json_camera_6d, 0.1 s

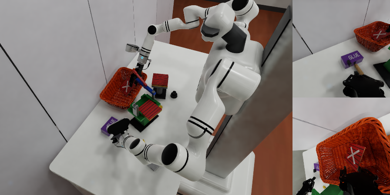R -78 -80 1154, -35 87 35, 51 -14 85, 44. L -150 189 969, -40 1 92, 83 -43 36, 0. Camera 912, 0 -64 -77
{"right": {"position": [-0.078, -0.080, 1.154], "rotation": [-0.787, -0.475, 0.392, 0.507, -0.138, 0.851], "gripper": 0.044}, "left": {"position": [-0.150, 0.189, 0.969], "rotation": [-0.394, -0.905, -0.163, 0.829, -0.426, 0.361], "gripper": 0.000}}

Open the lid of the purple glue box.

{"right": {"position": [-0.073, -0.090, 1.151], "rotation": [-0.788, -0.474, 0.394, 0.508, -0.137, 0.851], "gripper": 0.045}, "left": {"position": [-0.150, 0.189, 0.969], "rotation": [-0.395, -0.904, -0.164, 0.829, -0.427, 0.361], "gripper": 0.000}}
